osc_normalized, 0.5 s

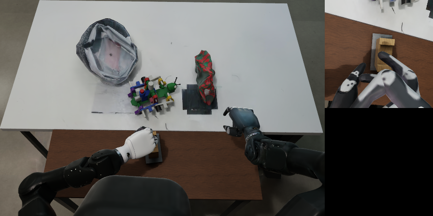R 498 -239 189, 21 75 -63, 94 2 34, 34, tips -74 87 152, -81 140 161, -83 101 130, -110 121 131, -96 103 84. L 436 37 133, 26 -9 -96, 25 -95 16, 52, tips 66 89 156, 70 158 161, 74 111 130, 101 133 132, 88 112 84. Camera 28 -40 1102, 49 2 -87, 5 -100 1

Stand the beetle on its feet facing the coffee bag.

[-0.001, -0.002, -0.004, -0.002, 0.003, -0.002, 0.01, 0.000, 0.000, 0.000, 0.000, 0.000, 0.000, 0.000, 0.000, 0.000, 0.000, 0.000, 0.000, 0.000, 0.000, 0.000, -0.004, -0.090, -0.132, 0.154, -0.028, -0.065, -0.34, 0.000, 0.000, 0.000, 0.000, 0.000, 0.000, 0.000, 0.000, 0.000, 0.000, 0.000, 0.000, 0.000, 0.000, 0.000]
